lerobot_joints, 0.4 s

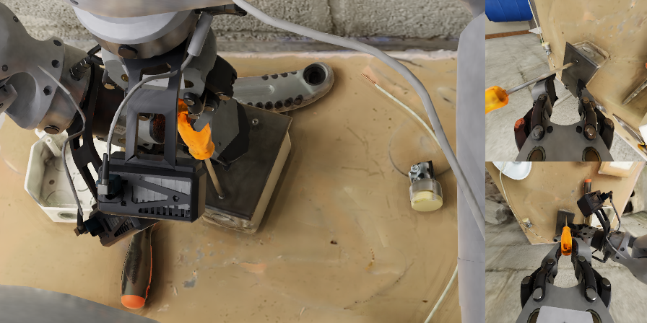R joints 34 -95 -47 -85 -83 -46 -23, 382 19 222, -1 2 -100, 5 100 2, 19. L joints 35 -67 -14 -55 153 4 46, 431 18 69, 1 -77 -63, 0 63 -77, 36. Camera -4 -180 979, 41 18 -89, 11 -98 -14
{"right_j1.pos": 33.6, "right_j2.pos": -95.2, "right_j3.pos": -46.8, "right_j4.pos": -84.8, "right_j5.pos": -83.1, "right_j6.pos": -46.0, "right_j7.pos": -23.2, "right_grip.pos": 15, "left_j1.pos": 35.5, "left_j2.pos": -66.8, "left_j3.pos": -13.5, "left_j4.pos": -55.4, "left_j5.pos": 152.7, "left_j6.pos": 3.5, "left_j7.pos": 46.3, "left_grip.pos": 30}

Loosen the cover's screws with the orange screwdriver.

{"right_j1.pos": 36.3, "right_j2.pos": -97.2, "right_j3.pos": -49.3, "right_j4.pos": -85.5, "right_j5.pos": -74.3, "right_j6.pos": -44.8, "right_j7.pos": -19.2, "right_grip.pos": 0, "left_j1.pos": 35.6, "left_j2.pos": -66.7, "left_j3.pos": -13.3, "left_j4.pos": -55.5, "left_j5.pos": 152.9, "left_j6.pos": 2.9, "left_j7.pos": 46.1, "left_grip.pos": 32}
